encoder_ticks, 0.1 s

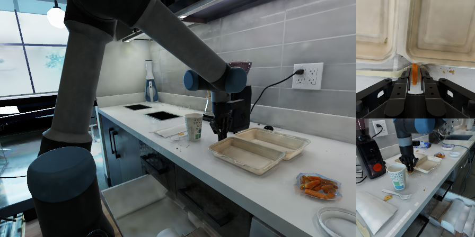R joints -184 -71 104 -123 -94 81, 572 79 33, 0 -6 -100, -100 -9 1, 16. Camera -17 -426 316, 57 79 -24, 80 -60 -5
-44,1238,3235,645,981,2969,16

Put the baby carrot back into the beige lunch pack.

-43,1232,3228,657,980,2970,23
